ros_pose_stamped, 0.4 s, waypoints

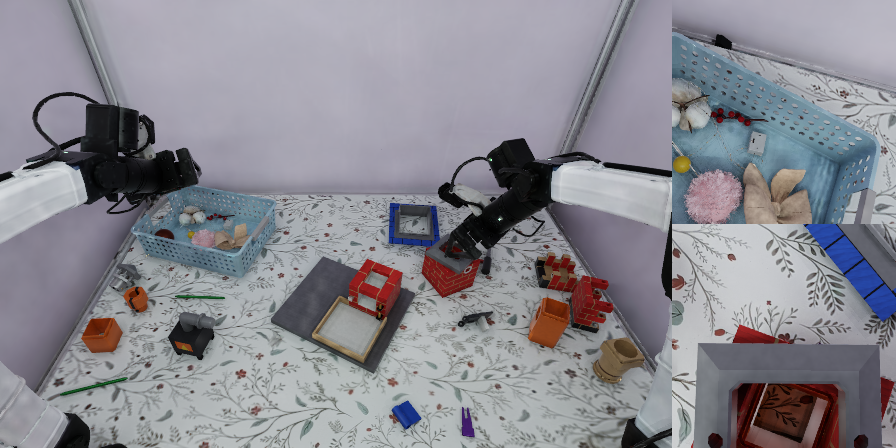R 419 -235 133, 34 36 -87, 74 -68 1, 94. L 459 343 259, 82 -11 -57, 8 -95 30, 94. Camera -184 17 678, 77 1 -64, 1 -100 -1
right_pose: {position: {x: 0.4193, y: -0.2347, z: 0.1326}, orientation: {x: -0.885, y: -0.390, z: -0.237, w: 0.097}}
right_gripper: {position: 0.0936}
left_pose: {position: {x: 0.4591, y: 0.3425, z: 0.2588}, orientation: {x: 0.879, y: 0.103, z: 0.450, w: 0.117}}
left_gripper: {position: 0.0936}

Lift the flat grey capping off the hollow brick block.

right_pose: {position: {x: 0.4210, y: -0.2307, z: 0.1135}, orientation: {x: -0.891, y: -0.377, z: -0.233, w: 0.100}}
left_pose: {position: {x: 0.4591, y: 0.3425, z: 0.2589}, orientation: {x: 0.879, y: 0.103, z: 0.450, w: 0.117}}
